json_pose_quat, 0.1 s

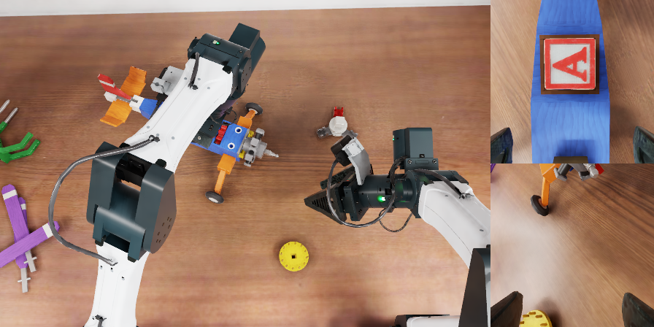R 271 -118 94, 19 80 -57, 61 -55 -57, 67. L 420 105 111, 14 34 -93, 92 -40 0, 81. Camera 24 20 904, 36 0 -93, -3 -100 -1
{"right": {"position": [0.271, -0.118, 0.094], "rotation": [0.401, -0.850, -0.253, -0.229], "gripper": 0.067}, "left": {"position": [0.420, 0.105, 0.111], "rotation": [0.105, -0.822, -0.538, -0.156], "gripper": 0.081}}

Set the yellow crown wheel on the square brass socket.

{"right": {"position": [0.263, -0.121, 0.096], "rotation": [0.311, -0.861, -0.342, -0.210], "gripper": 0.072}, "left": {"position": [0.421, 0.106, 0.116], "rotation": [0.101, -0.820, -0.541, -0.159], "gripper": 0.082}}
